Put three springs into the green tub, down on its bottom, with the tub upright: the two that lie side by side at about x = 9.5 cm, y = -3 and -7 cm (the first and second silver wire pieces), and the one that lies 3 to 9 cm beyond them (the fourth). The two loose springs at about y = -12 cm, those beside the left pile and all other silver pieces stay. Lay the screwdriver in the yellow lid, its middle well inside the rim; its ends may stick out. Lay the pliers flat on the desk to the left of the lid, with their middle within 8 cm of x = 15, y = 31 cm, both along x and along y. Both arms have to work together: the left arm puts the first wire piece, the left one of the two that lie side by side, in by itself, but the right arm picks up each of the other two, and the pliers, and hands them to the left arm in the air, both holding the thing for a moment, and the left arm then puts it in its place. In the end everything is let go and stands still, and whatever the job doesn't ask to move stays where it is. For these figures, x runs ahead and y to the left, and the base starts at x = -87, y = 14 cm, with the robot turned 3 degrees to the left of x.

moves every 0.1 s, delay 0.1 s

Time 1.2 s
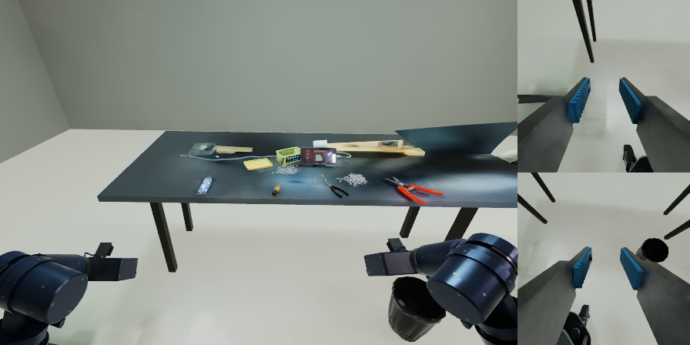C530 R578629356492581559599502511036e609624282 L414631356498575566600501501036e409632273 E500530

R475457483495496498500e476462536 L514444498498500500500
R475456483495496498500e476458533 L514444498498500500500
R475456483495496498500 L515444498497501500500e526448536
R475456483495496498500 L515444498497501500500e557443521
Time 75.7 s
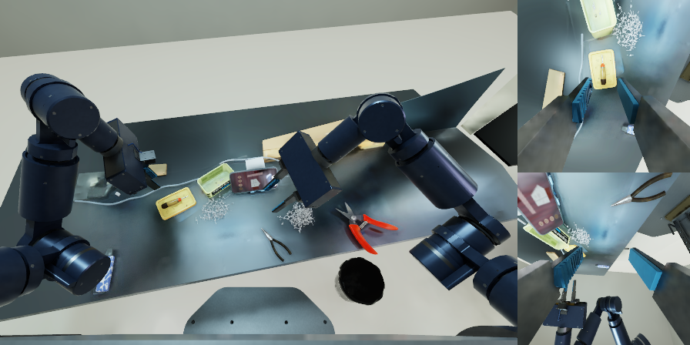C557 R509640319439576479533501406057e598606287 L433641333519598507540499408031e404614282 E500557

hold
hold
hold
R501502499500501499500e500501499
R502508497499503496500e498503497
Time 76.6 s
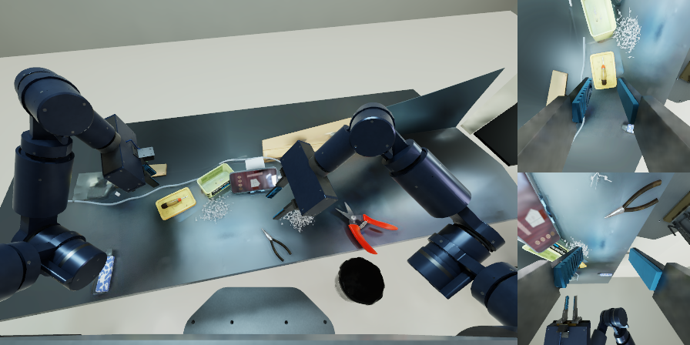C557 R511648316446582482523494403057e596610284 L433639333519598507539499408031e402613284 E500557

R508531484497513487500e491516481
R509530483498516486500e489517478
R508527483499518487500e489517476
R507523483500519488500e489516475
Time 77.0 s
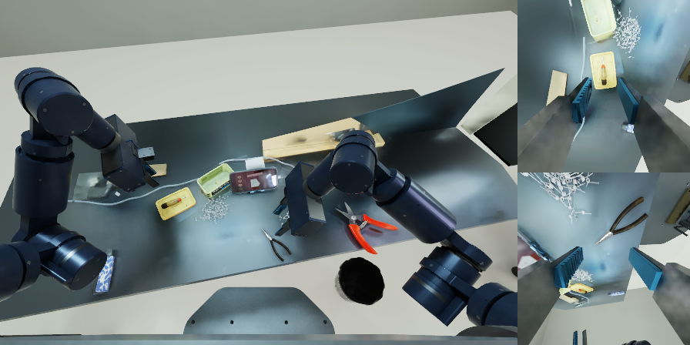C557 R514661309460591489498487401057e592616275 L433639333519598507539499408031e402613284 E500557

R507519483501520489500e488515473
R505515484502521490500e487514472
R504510485502522492500e488512472
R503505486503521495500e489511473
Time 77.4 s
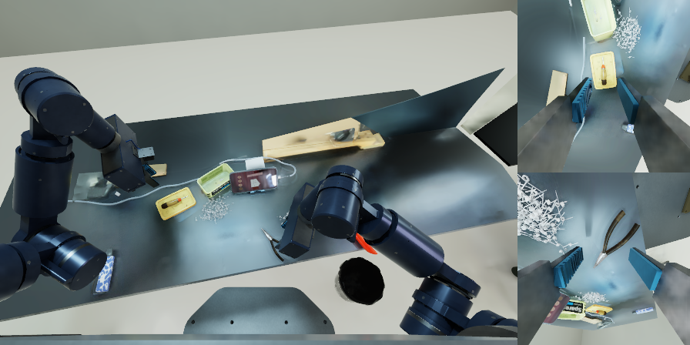C557 R517669303473596501465491407057e587622264 L433639333519598507539499408031e402613284 E500557

R503501487504521496500e490509473
R503498488503521497500e490507475
R502496490503519499500e491505478
R501495491503516500500e493504480
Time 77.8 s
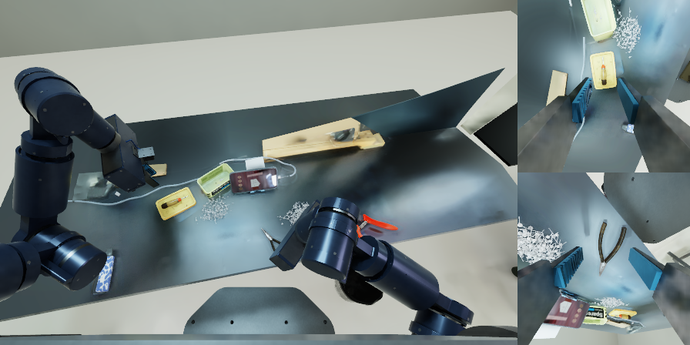C557 R518669298481597513437498423057e583626254 L433639333519598507539499408031e402613284 E500557

R501495492502513500500e494503484
R501496494502510500500e495502488
R501498497501505500500e497501493
Re499500498
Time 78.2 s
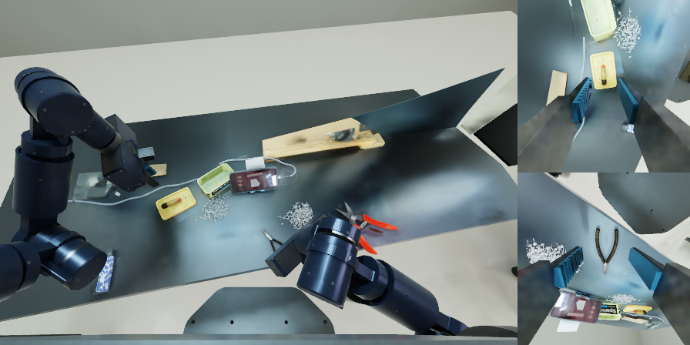C557 R519667296484597519424500435057e581627248 L433639333519598507539499408031e402613284 E500557

hold
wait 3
R499505501
R498511502
R498514502
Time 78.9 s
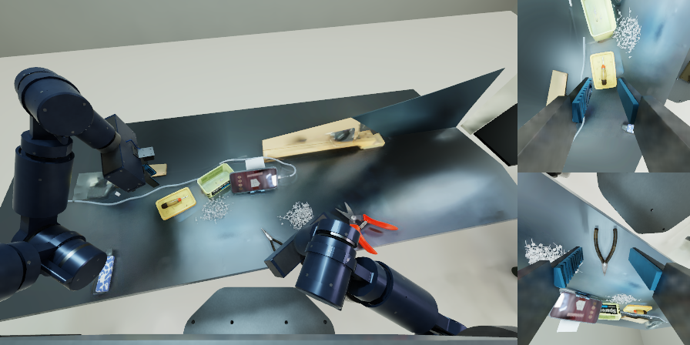C557 R518668296483597520424500435057e581627247 L433639333519598507539499408031e402613284 E500557

R499509501
R499508501
R498511501
R499514501
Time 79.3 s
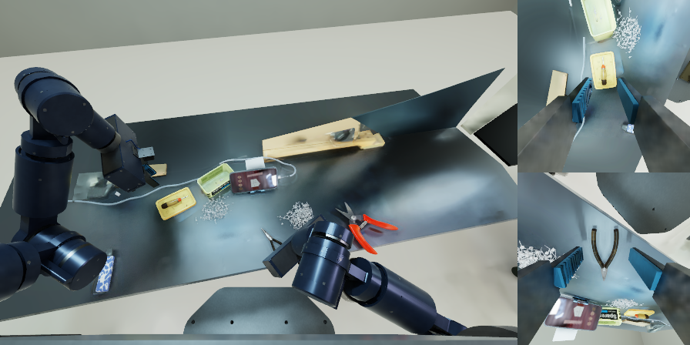C557 R517673296483597519424500435057e582628247 L433639333519598507539499408031e402613284 E500557

R500508501
R500506501
R498508501
R499505501500500500463
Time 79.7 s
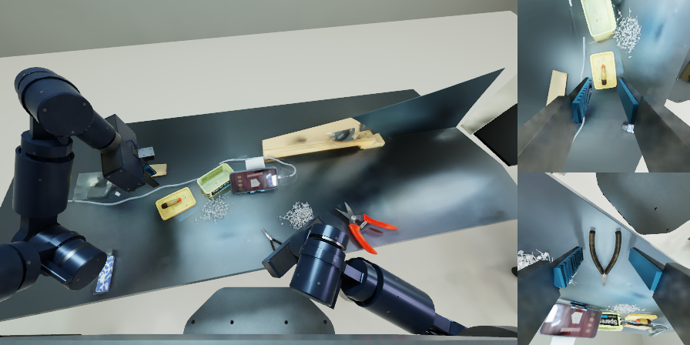C557 R517677297483597519424500435057e583628246 L433639333519598507539499408031e402613284 E500557

R500501500500500500463e504500503
R500500500500500500481e504500503
R500500500500500500484
R500500500500500500484
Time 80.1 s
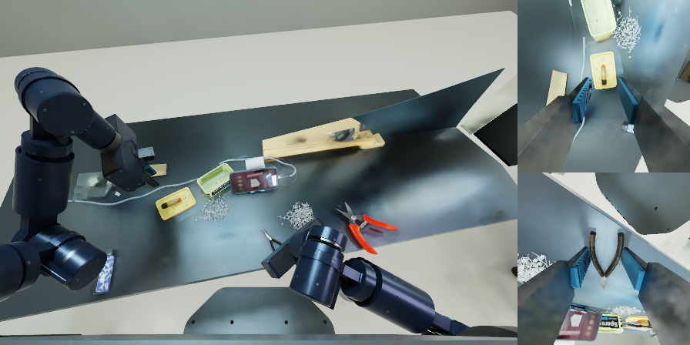C557 R517678297483597519423500436037e583628247 L433639333519598507539499408031e402613284 E500557

R500500500500500500484
R499489502500498500490
R497477504500496500490
R495480505500489501490
R494487505500483501490
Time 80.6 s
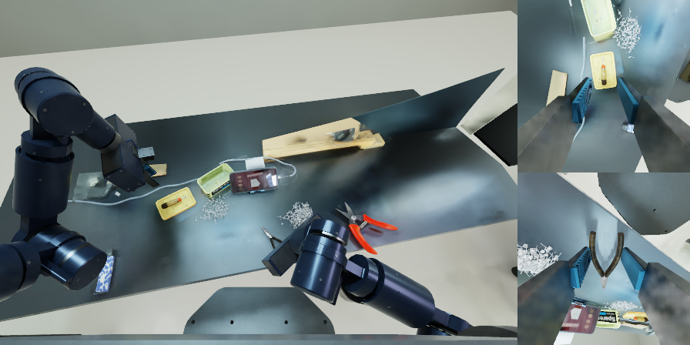C557 R516673297483597518428500431037e583627250 L433639333519598507539499408031e402613284 E500557

R495491507500482500490
R494491508500483500490
R494491508500483500490
R493492508501482500490
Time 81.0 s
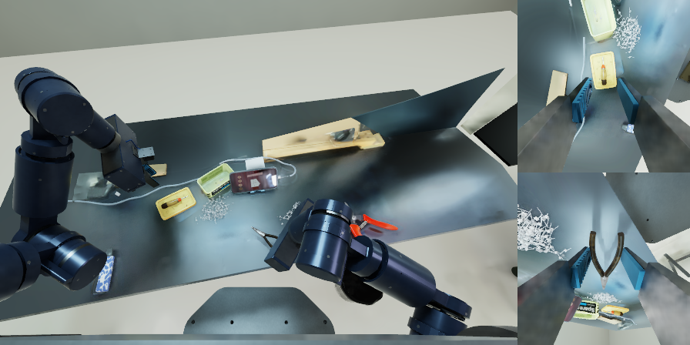C557 R514668300478597513449499414037e583624258 L433639333519598507539499408031e402613284 E500557

R493492508501482500490
R494491508500482500490
R494491508500483500490
R493491508500483500490
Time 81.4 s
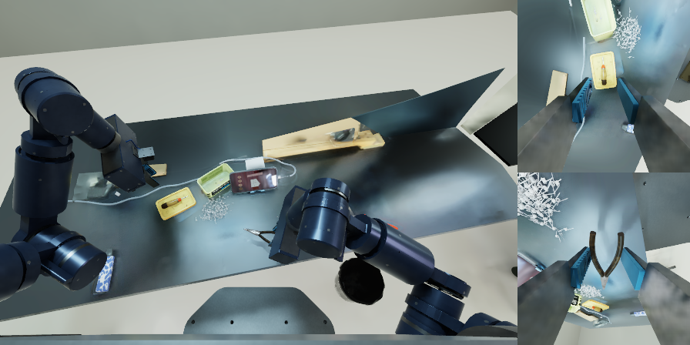C557 R511665303476597507474500403037e583620266 L433639333519598507539499408031e402613284 E500557

R494491508500482500490e501485523
R493491508500482500490e501484523
R494492509500482500490
R494491508500483500490
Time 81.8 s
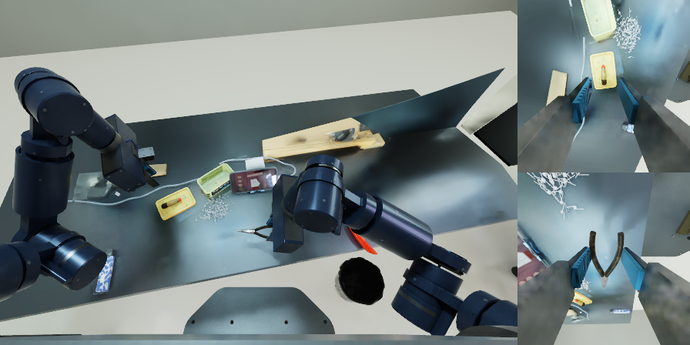C557 R509662306475597500502500400037e583614275 L433639333519598507539499408031e402613284 E500557

R493491508500483500490
R493491508500482501490
R493491508500482501490
R493491508500483500490
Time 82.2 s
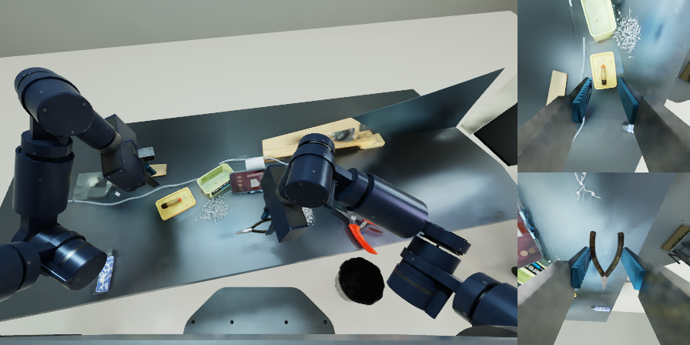C557 R506659309475597493529500404037e581608281 L433639333519598507539499408031e402613284 E500557

R496494504500491500490
R498497501
hold
hold
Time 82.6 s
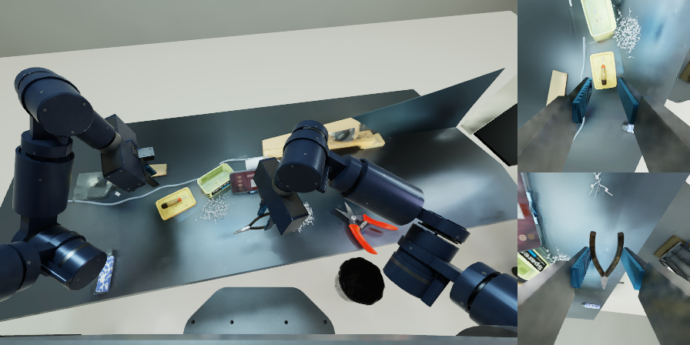C557 R505657311476597490540501409037e579603285 L433639333519598507539499408031e403613283 E500557

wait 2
L505504498e502503497
L520514491501500500500e510510489
L540524482502500500500e519519479
L559529472503501498500e527523469
L573527463504501495500e532524462
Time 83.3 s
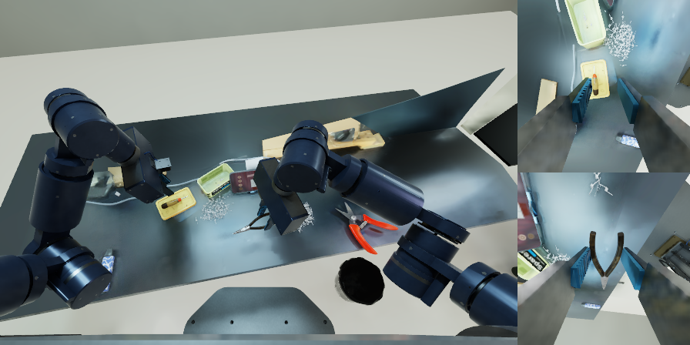C557 R505657311476597490540501409037e579603285 L445647328519598510540502408031e408618277 E500557

L580518457504501491500e535522457
L579506456504500488500e534517457
L572496459503499487500e530512460
L556491466502499488500e524507468
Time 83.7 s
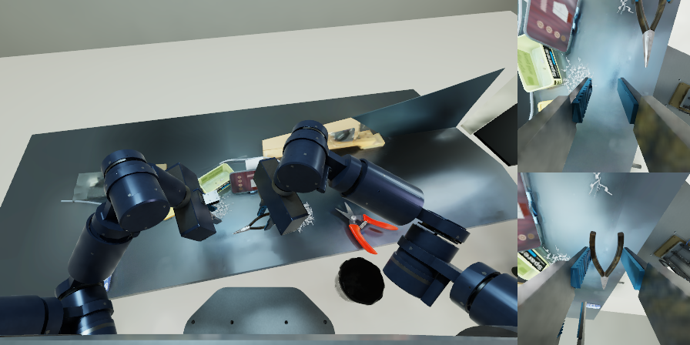C557 R505657311476597490540501409037e579603285 L477652311532594516540502408031e421626261 E500557

L534492479501499492500e514503480
L512496492e506501492
L502499499
hold
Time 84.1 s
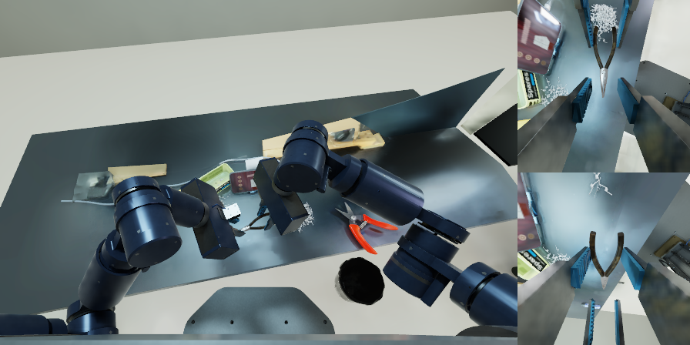C557 R505657311476597490540501409037e579603285 L489650304540590518541499409031e427628253 E500557

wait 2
L503505501501501500500
L505510503
L504510503
L505510502500501501500
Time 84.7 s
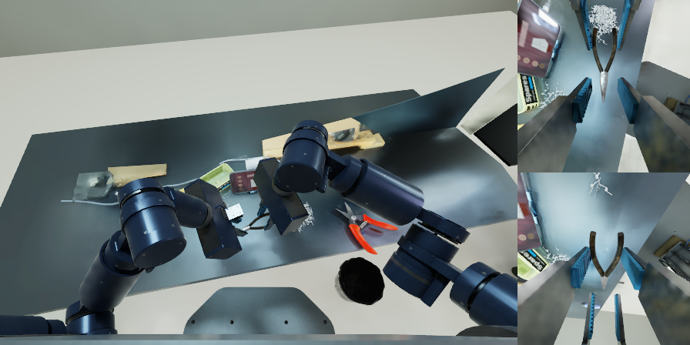C557 R505657311476597490540501409037e579603285 L491652305541589518540500408031e426628253 E500557

L506511503
L505509503500501500500
L503507502
Re504496504 L503506501
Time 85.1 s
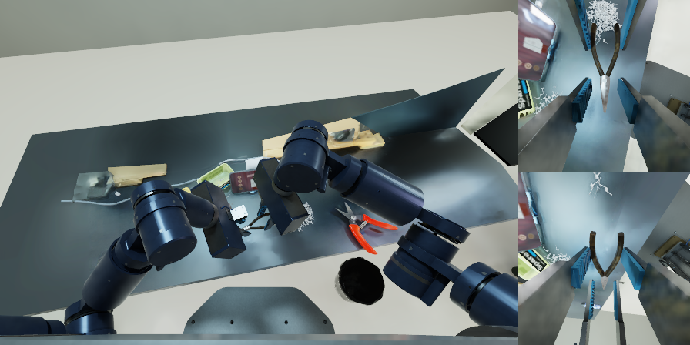C557 R505657311476597490540501409037e579603285 L493656306540590518539501408031e426629252 E500557

Re504496504 L502503500500500500469
L500501500500500500469
L500500500500500500487
L500500500500500500487
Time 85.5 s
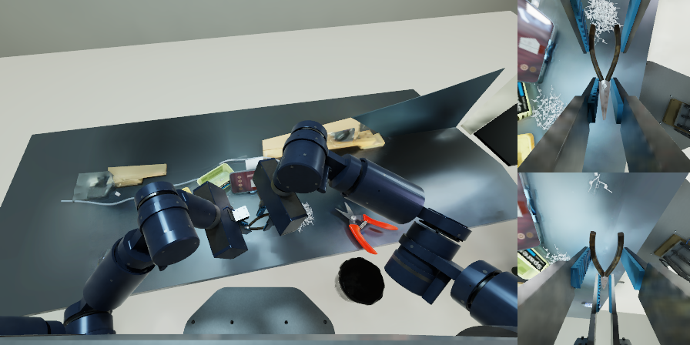C557 R504657310476597490540501408037e579603285 L494657306541590518539500408014e425629252 E500557

L500500500500500500487
hold
hold
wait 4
R500500500500500500518
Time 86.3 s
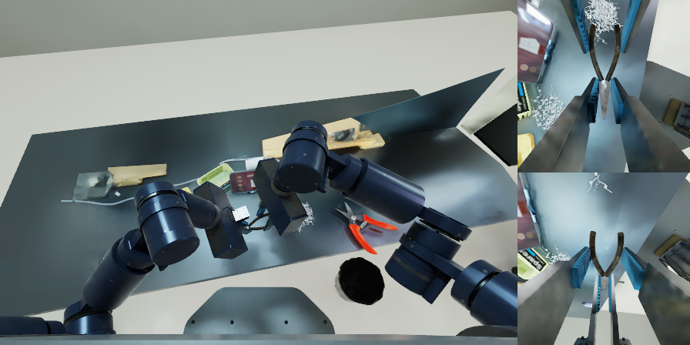C557 R504657310476597490540501408037e579602286 L494657306541590518539500408014e425629252 E500557

R500500500500500500518
R500500500500500500508
hold
hold
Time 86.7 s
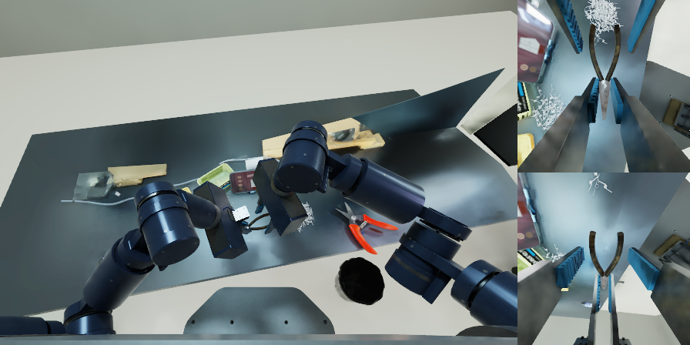C557 R504657310476597490540500408055e580602286 L494657306541590518539500408014e425629252 E500557

hold
R510489504 L490490497
R520478509 L481480492
R526471512 L471473497500492500490
R528467512 L464468502500484500490
R527465512 L461467504500487500490
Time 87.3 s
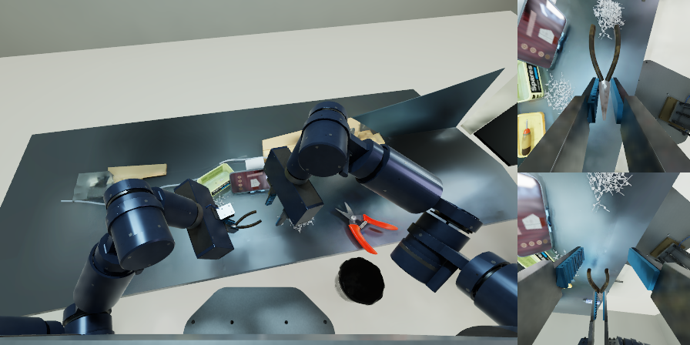C557 R513647313476597490541501409055e584600289 L484648305539590521547500412014e425629253 E500557

R525465511 L461466504500491500490
R514479507e501495504 L477480503500495500490
R503494502e496501499 L495495501
hold
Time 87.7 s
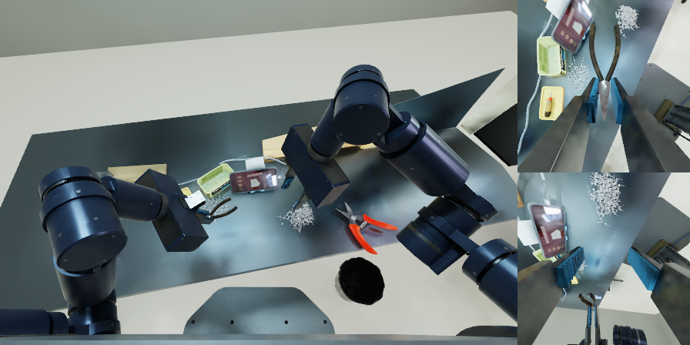C557 R521636318476597491540501408055e588596293 L472638306536590525557500418014e427627256 E500557

hold
hold
L498503501e497501499
L492511501499502501490e491504497
L483522502497503502490e482507494
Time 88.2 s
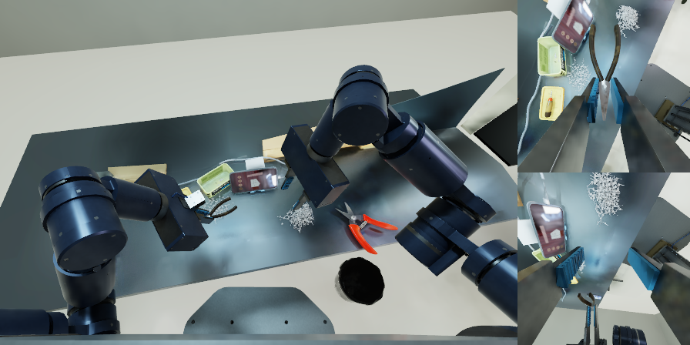C557 R521636318476597491540501408055e588597293 L471639306536590525556500417014e425627256 E500557

L474532503495503502490e474509491
L466539503494503501490e468511487
L458542503494502500490e462510483
L450542504495501500490e458509481
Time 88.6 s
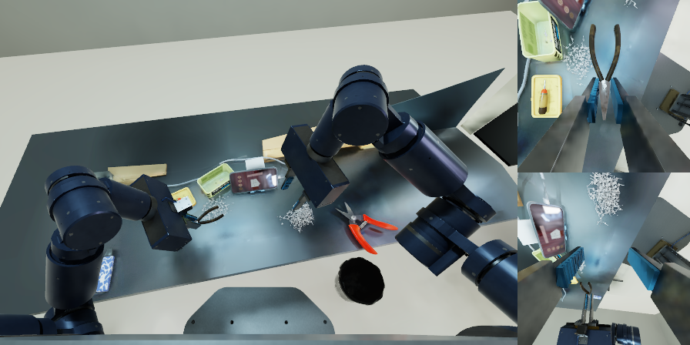C557 R521636318476597491540501408055e588597293 L459653308536592517552495415014e414631251 E500557

L444539504496500499490e457506480
L440534505e456503478
L436527506501498499490e457500478
L435519508503496499490e460497477
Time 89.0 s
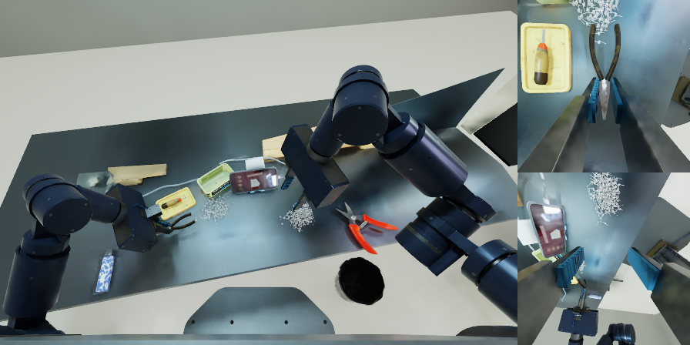C557 R521636318476597491540501408055e588597293 L435668310537592513551492415014e396633243 E500557

L438512508504496499490e464495480
L444506509505497499490e469494483
L452501508506497500490e475494485
L463498506505497501490e482495488
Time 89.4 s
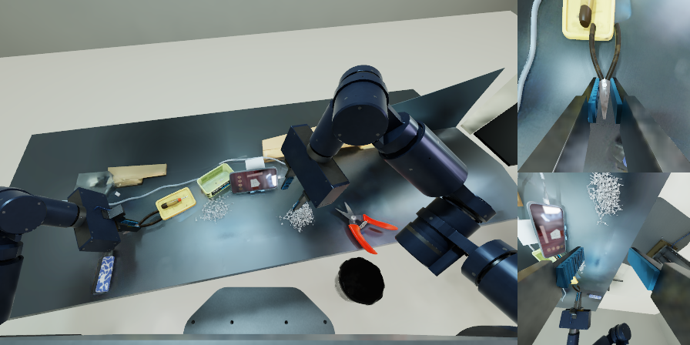C557 R521636318476597491540501408055e588597293 L410673314537590521555497417013e382632235 E500557

L479499503503498501490e489497494
L492500502e496498498
hold
hold
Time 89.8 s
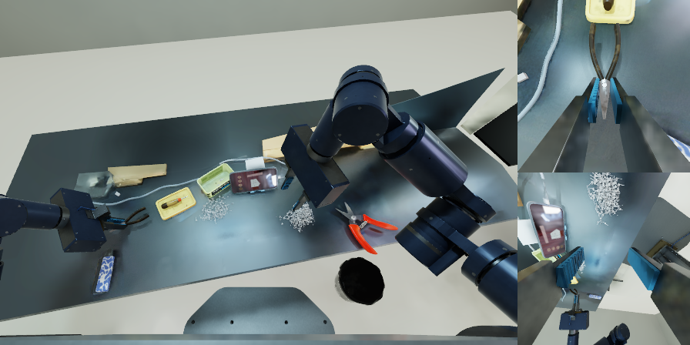C557 R521636318476597491540501408055e588597293 L402673315536590525557500418013e378631232 E500557

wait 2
L501505500
L501511500500501499490
L500510500
L500506500
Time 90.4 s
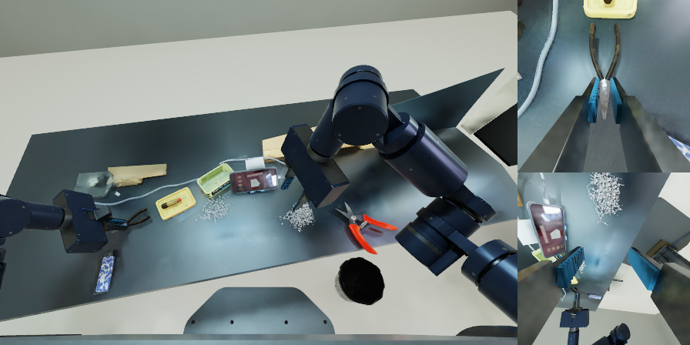C557 R521636318476597491540501408055e588597293 L402675315537590525556500417013e378631232 E500557

L500504500
L500502500499500500519
L500500500500500500519
L500500500500500500510
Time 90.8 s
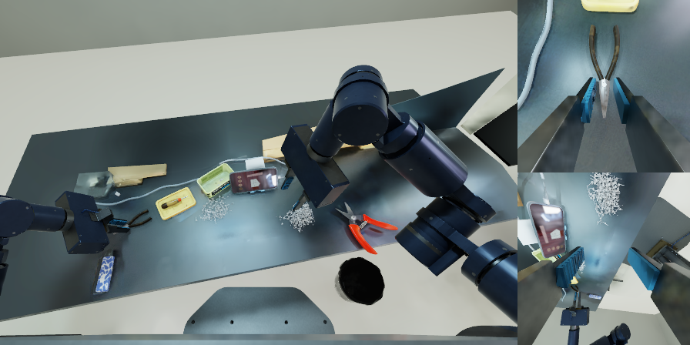C557 R521636318476597491540501408055e588597293 L402677315537590525556500417027e378631231 E500557

hold
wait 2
L497489498
L494478495
L488464492
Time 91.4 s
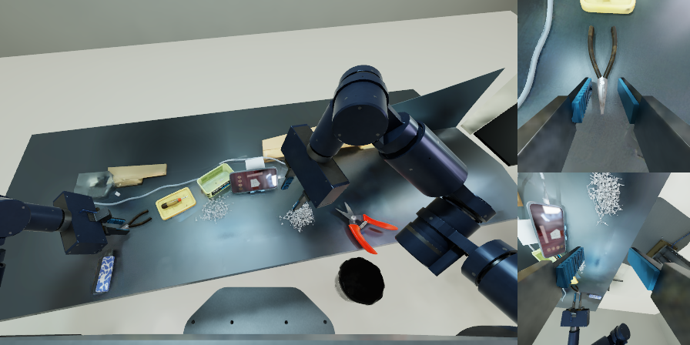C557 R521636318476597491540501408055e588597293 L401674314537590524556499417032e377630232 E500557

L483453490
L489471494
L497493499e502500503
hold
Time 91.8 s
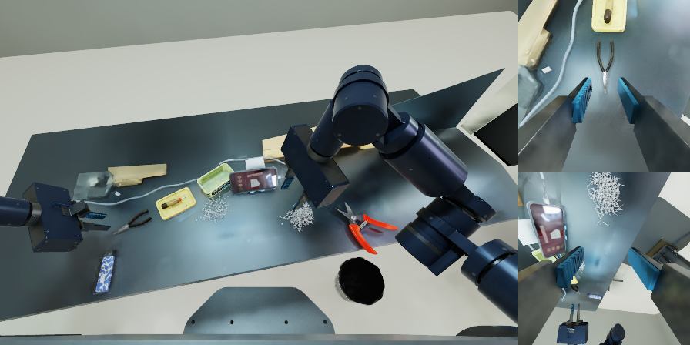C557 R521636318476597491540501408055e588597293 L397661311537590525556500417032e373628235 E500557

hold
hold
hold
hold
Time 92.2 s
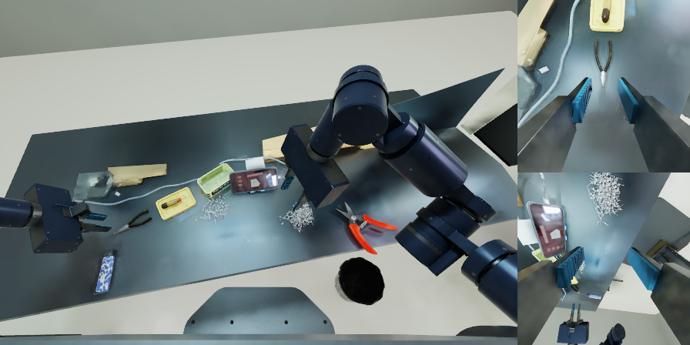C557 R521636318476597491540501408055e588597293 L397661311537590524556499417032e374629235 E500557

hold
hold
hold
hold
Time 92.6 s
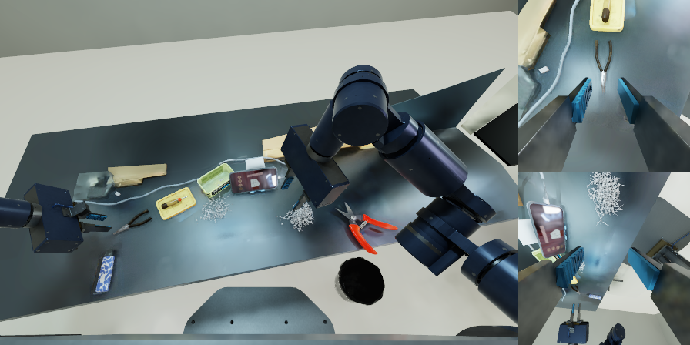C557 R521636318476597491540501408055e588597293 L397661311537590524556499417032e374629235 E500557

hold
hold
hold
hold
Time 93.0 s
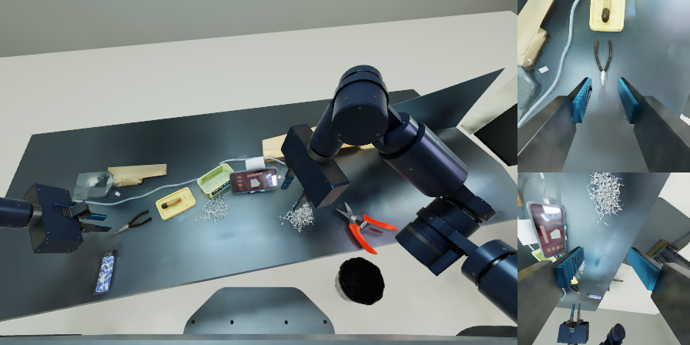C557 R521636318476597491540501408055e588597293 L397661311537590524556499417032e374629235 E500557

hold
hold
hold
hold
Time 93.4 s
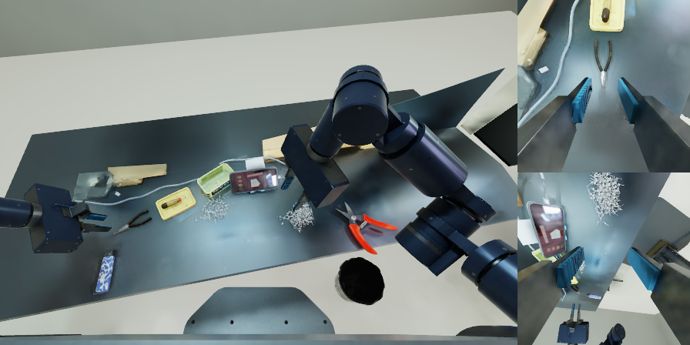C557 R521636318476597491540501408055e588597293 L397661311537590524556499417032e374629235 E500557

done
